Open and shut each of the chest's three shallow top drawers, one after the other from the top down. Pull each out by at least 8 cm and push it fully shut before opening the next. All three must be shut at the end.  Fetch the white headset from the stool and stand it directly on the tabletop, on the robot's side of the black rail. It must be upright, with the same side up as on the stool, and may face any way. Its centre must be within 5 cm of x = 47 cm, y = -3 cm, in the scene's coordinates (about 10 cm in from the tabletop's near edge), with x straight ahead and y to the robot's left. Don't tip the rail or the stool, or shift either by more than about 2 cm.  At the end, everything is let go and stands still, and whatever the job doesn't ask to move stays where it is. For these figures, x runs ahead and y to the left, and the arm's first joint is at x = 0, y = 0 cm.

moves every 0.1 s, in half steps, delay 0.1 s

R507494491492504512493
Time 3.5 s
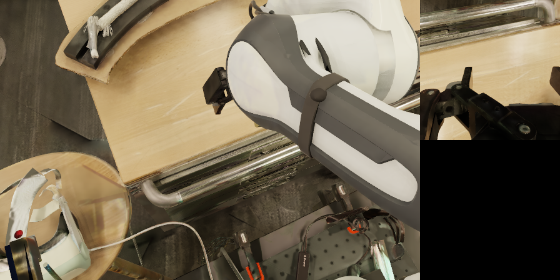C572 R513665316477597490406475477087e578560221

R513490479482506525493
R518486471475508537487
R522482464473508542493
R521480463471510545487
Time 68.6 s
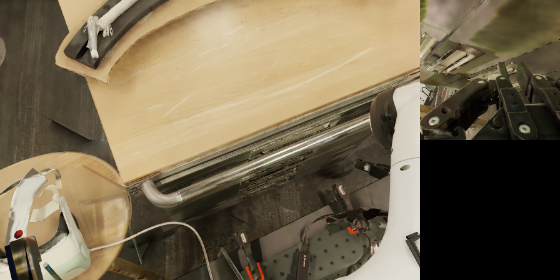C572 R597785327416536541550581531018e591659313

R504488509505502496500
R501490506
R497496503
R496500500
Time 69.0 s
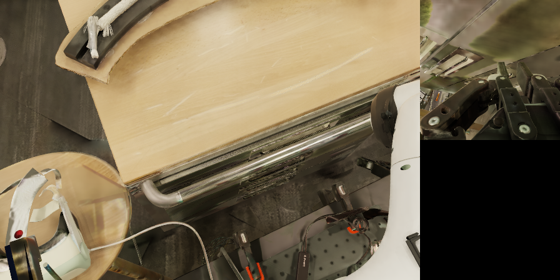C572 R598783328417536544552579533018e590658314

R497502499
R499504498
R502504499
R502504499
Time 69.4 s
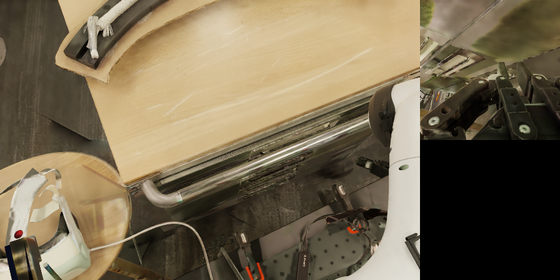C572 R597783328417536543552579533018e589657314

R502504499
R502504499
R502504499
R502504499
R502504499
R511464515499498494500
R518424531501498487500
R516384541501494482500
R505356548503492481500e448354527
R480342530505486487500e441346521
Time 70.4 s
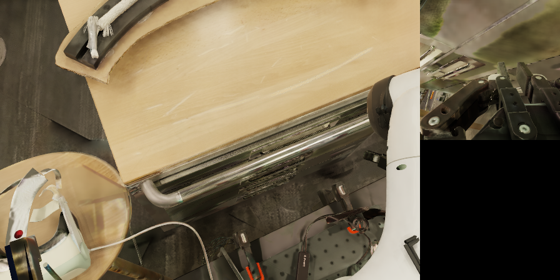C572 R601775332419540543556576534018e586651316

R461342510505484491500
R444352481508482494500
R430360458512480497500
R413372440514478503500
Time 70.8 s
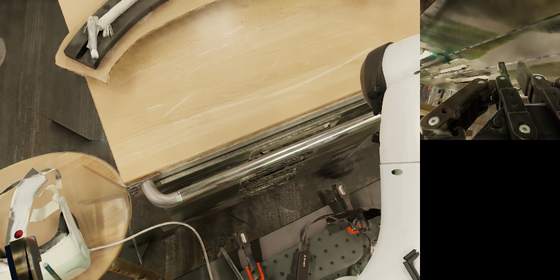C572 R598754335418544537557571541018e578633318

R403380431518478505500
R396388425520480507500
R394392421521480508500
R398390420524478509500
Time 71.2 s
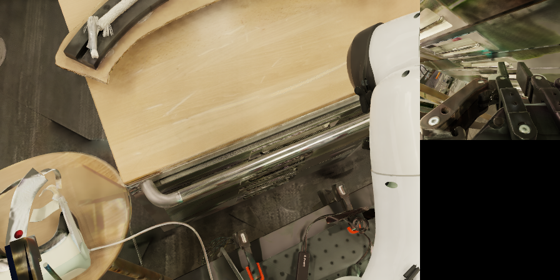C572 R585739325414540532551568553018e569620317

R403386422525476509500
R407384425530472509500
R406382429533468510500
R406384434535464511500
